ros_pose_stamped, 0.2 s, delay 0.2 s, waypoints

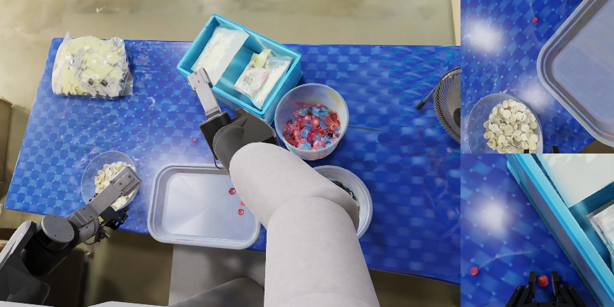R 437 15 14, 35 17 -92, 42 -91 0, 22. L 220 253 91, 34 9 -94, -68 -67 -31, 32. Camera 150 -197 869, 24 22 -94, 6 -97 -22
right_pose: {position: {x: 0.4373, y: 0.0147, z: 0.0144}, orientation: {x: -0.957, y: -0.211, z: -0.195, w: 0.045}}
right_gripper: {position: 0.0222}
left_pose: {position: {x: 0.2197, y: 0.2533, z: 0.0909}, orientation: {x: -0.903, y: 0.391, z: -0.141, w: 0.109}}
left_gripper: {position: 0.0317}

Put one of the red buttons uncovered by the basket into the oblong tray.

right_pose: {position: {x: 0.4363, y: 0.0138, z: 0.0104}, orientation: {x: -0.957, y: -0.210, z: -0.194, w: 0.045}}
right_gripper: {position: 0.0106}
left_pose: {position: {x: 0.2196, y: 0.2531, z: 0.0912}, orientation: {x: -0.903, y: 0.391, z: -0.137, w: 0.110}}
left_gripper: {position: 0.0321}
